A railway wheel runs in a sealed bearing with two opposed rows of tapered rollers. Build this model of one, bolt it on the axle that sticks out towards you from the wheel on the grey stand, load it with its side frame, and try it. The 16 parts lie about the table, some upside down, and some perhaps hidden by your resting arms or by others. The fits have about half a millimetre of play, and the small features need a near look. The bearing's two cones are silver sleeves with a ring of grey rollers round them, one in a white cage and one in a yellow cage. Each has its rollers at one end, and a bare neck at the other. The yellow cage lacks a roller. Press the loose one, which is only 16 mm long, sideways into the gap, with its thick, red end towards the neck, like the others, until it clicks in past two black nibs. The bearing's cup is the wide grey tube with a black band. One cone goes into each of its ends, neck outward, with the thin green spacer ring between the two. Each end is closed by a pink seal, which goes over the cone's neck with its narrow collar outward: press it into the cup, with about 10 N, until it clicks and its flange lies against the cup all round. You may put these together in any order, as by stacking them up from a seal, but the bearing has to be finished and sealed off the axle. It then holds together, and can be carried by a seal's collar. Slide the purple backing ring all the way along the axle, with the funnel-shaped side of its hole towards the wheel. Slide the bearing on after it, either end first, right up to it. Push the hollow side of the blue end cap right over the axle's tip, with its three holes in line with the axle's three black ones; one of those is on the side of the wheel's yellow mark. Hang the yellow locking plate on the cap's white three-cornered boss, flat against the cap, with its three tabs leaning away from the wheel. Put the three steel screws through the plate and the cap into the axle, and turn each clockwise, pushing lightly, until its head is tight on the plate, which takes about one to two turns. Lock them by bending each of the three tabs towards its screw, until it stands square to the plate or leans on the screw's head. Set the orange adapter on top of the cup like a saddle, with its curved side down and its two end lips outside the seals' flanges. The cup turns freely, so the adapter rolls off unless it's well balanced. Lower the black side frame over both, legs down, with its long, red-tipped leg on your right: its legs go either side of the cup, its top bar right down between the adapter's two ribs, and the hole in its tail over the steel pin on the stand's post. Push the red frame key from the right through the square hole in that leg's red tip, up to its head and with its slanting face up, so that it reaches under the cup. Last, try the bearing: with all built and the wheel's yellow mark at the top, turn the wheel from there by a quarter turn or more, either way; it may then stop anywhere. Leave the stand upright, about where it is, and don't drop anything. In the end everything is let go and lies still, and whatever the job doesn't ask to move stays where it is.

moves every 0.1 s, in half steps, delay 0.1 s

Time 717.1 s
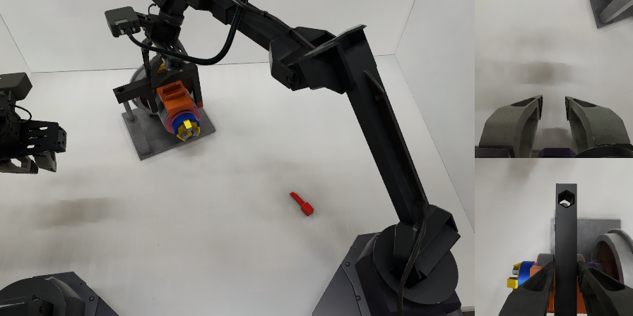C556 R455626383459588478454500589020 L413630331497599515401499486027

R502528500
R504532501
R502532498
R502534498
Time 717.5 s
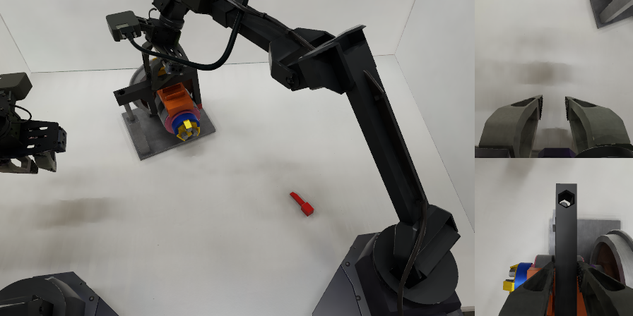C556 R454628383458588478453500588020 L413630331497599515401499486027

R500534498
R500528500
R500524498
R500526498
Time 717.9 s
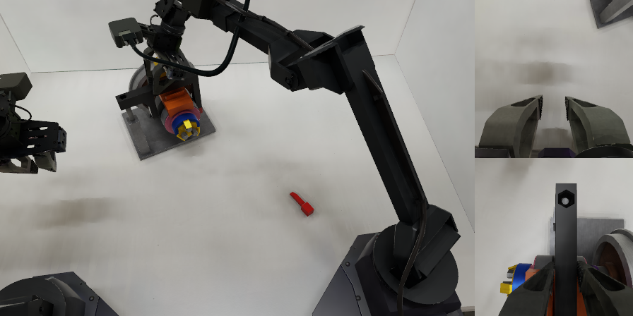C556 R454631383458588478453500588020 L413630331497599515401499486027

R500524498
R500524498
R500526498
R500526498
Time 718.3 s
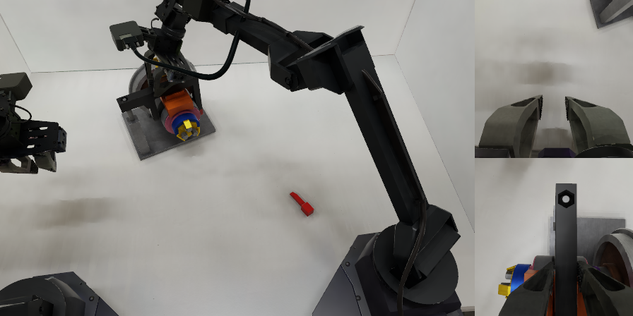C556 R454633383458588478453500588020 L413630331497599515401499486027

R498528498
R500526498
R500526498
R500528500
R500528498
R500528498
R500528498
R500526498
R500528498
R500528498
R500528498
R500526500
R500528498
R500528498
R500524498
R500518498
R500512498496502499490
R501504496
R501502496
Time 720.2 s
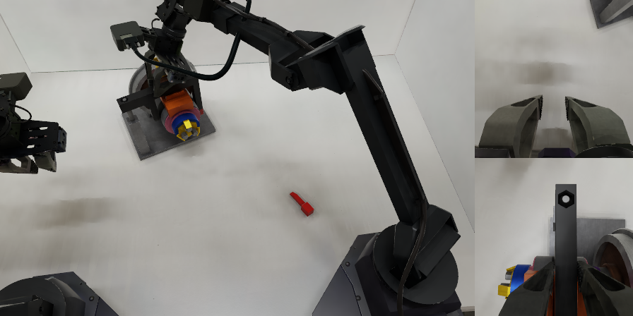C556 R454633383458588478453500588020 L413630331497599515401499486027

R503500496498504500490
R503502496
R501502494
hold
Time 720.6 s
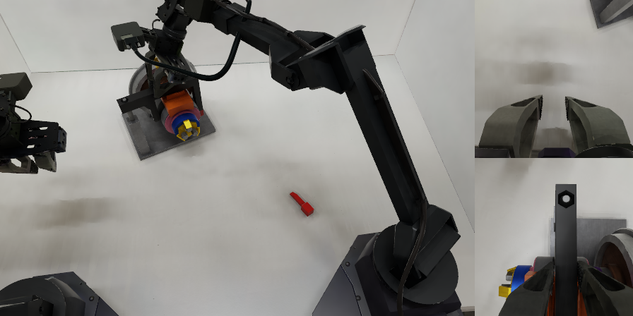C556 R455633383457588477454501589020 L413630331497599515401499486027

R501496496
R501496496
R501496496
R502496498
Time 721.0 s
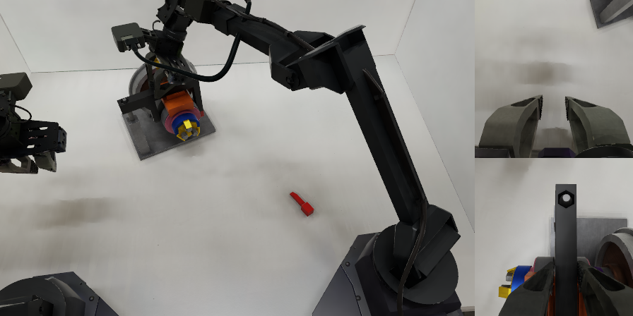C556 R455634383458588477454501589020 L413630331497599515401499486027

R500492498
R498490498
R500490498
R500492498
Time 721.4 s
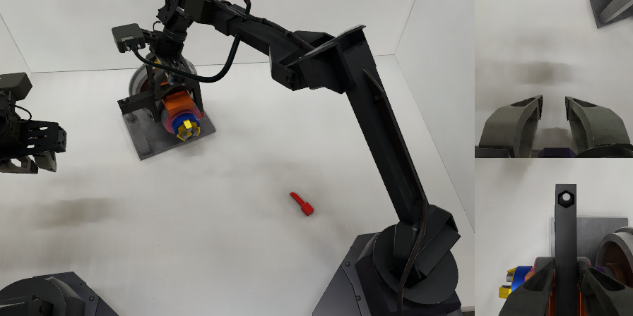C556 R455634383457588477455501589020 L413630331497599515401499486027

R498496498
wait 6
R500500500
R500502500
R500508500
R500514500
R500516502
R500520500
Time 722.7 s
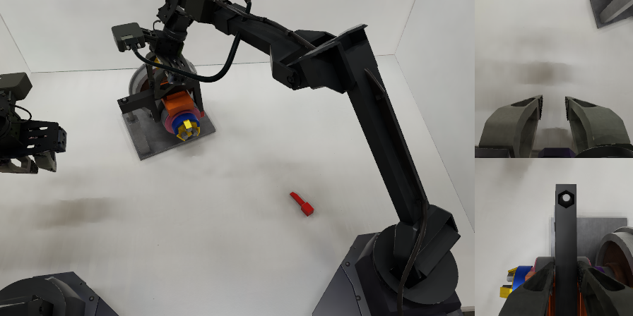C556 R455634383457588478455501589020 L413630331497599515401499486027

R500520500
R500518500
R502516502
R500516500
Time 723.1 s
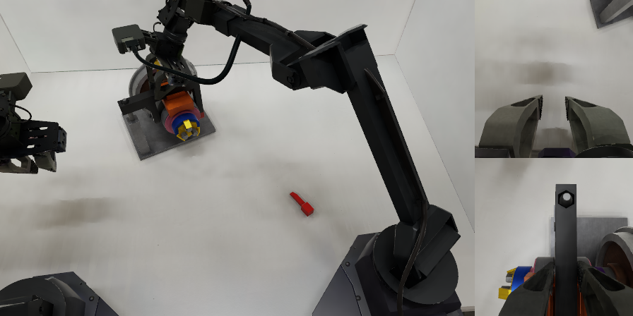C556 R455634383457588478455501589020 L413630331497599515401499486027

R502516500
R500516500
R500512500
R502512500
R500510500
R500510500
